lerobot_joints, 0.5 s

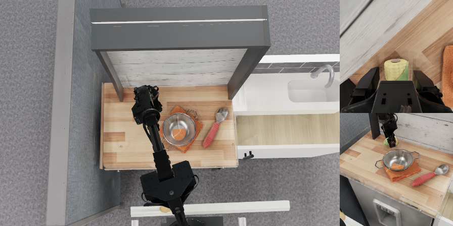R joints 17 29 4 -4 44 62, 391 105 27, 18 -1 -98, -67 -73 -11, 55. Camera 144 48 996, 21 0 -98, -3 -100 0
{"j1.pos": 16.9, "j2.pos": 29.2, "j3.pos": 4.4, "j4.pos": -4.1, "j5.pos": 44.4, "j6.pos": 62.1, "grip.pos": 99}

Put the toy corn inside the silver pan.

{"j1.pos": 16.5, "j2.pos": 29.9, "j3.pos": 5.1, "j4.pos": -3.8, "j5.pos": 41.9, "j6.pos": 61.7, "grip.pos": 100}
